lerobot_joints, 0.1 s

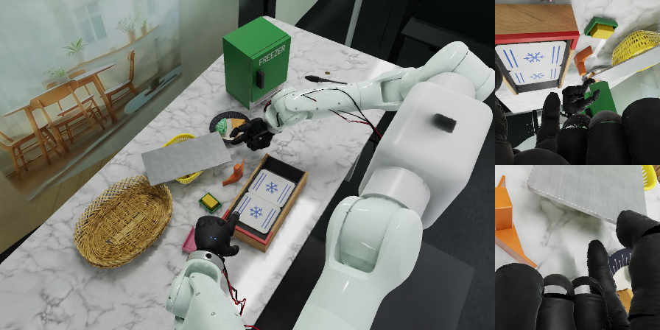R joints -65 -55 40 -92 105 18 -55, 507 -90 83, 86 50 -11, 7 9 99, 25, tips 4 -125 198, 1 -161 189, -9 -130 105, 7 -131 92, 23 -123 99. L joints 113 -5 -74 -107 63 -27 38, 299 222 155, -8 -39 -92, 64 -73 26, 58, tips -44 110 208, -44 184 193, -21 130 100, -12 126 86, 11 123 92. Camera 24 545 1079, 32 -48 -82, -83 -55 0
{"right_j1.pos": -65.5, "right_j2.pos": -54.6, "right_j3.pos": 40.3, "right_j4.pos": -92.2, "right_j5.pos": 104.9, "right_j6.pos": 17.9, "right_j7.pos": -54.9, "right_grip.pos": 27, "right_thumb_x.pos": 4.3, "right_thumb_y.pos": -125.3, "right_thumb_z.pos": 198.2, "right_index_x.pos": 1.5, "right_index_y.pos": -160.6, "right_index_z.pos": 189.4, "right_middle_x.pos": -9.5, "right_middle_y.pos": -130.2, "right_middle_z.pos": 105.5, "right_ring_x.pos": 6.8, "right_ring_y.pos": -131.2, "right_ring_z.pos": 92.5, "right_little_x.pos": 23.3, "right_little_y.pos": -123.2, "right_little_z.pos": 99.1, "left_j1.pos": 113.5, "left_j2.pos": -4.8, "left_j3.pos": -74.3, "left_j4.pos": -107.5, "left_j5.pos": 62.9, "left_j6.pos": -26.7, "left_j7.pos": 38.2, "left_grip.pos": 62, "left_thumb_x.pos": -44.2, "left_thumb_y.pos": 110.1, "left_thumb_z.pos": 208.0, "left_index_x.pos": -43.7, "left_index_y.pos": 184.2, "left_index_z.pos": 192.9, "left_middle_x.pos": -20.7, "left_middle_y.pos": 129.5, "left_middle_z.pos": 99.8, "left_ring_x.pos": -11.7, "left_ring_y.pos": 125.7, "left_ring_z.pos": 85.6, "left_little_x.pos": 10.8, "left_little_y.pos": 122.6, "left_little_z.pos": 92.0}

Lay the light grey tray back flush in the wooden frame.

{"right_j1.pos": -65.2, "right_j2.pos": -55.2, "right_j3.pos": 40.2, "right_j4.pos": -91.4, "right_j5.pos": 104.6, "right_j6.pos": 18.1, "right_j7.pos": -54.8, "right_grip.pos": 30, "right_thumb_x.pos": 4.3, "right_thumb_y.pos": -125.3, "right_thumb_z.pos": 198.2, "right_index_x.pos": 1.5, "right_index_y.pos": -160.5, "right_index_z.pos": 189.4, "right_middle_x.pos": -9.5, "right_middle_y.pos": -130.3, "right_middle_z.pos": 105.4, "right_ring_x.pos": 6.8, "right_ring_y.pos": -131.2, "right_ring_z.pos": 92.5, "right_little_x.pos": 23.3, "right_little_y.pos": -123.2, "right_little_z.pos": 99.1, "left_j1.pos": 113.5, "left_j2.pos": -4.8, "left_j3.pos": -74.3, "left_j4.pos": -107.5, "left_j5.pos": 62.9, "left_j6.pos": -26.7, "left_j7.pos": 38.2, "left_grip.pos": 63, "left_thumb_x.pos": -44.2, "left_thumb_y.pos": 110.6, "left_thumb_z.pos": 208.0, "left_index_x.pos": -43.6, "left_index_y.pos": 184.1, "left_index_z.pos": 192.9, "left_middle_x.pos": -20.7, "left_middle_y.pos": 129.5, "left_middle_z.pos": 99.8, "left_ring_x.pos": -11.7, "left_ring_y.pos": 125.7, "left_ring_z.pos": 85.6, "left_little_x.pos": 10.7, "left_little_y.pos": 122.6, "left_little_z.pos": 91.9}
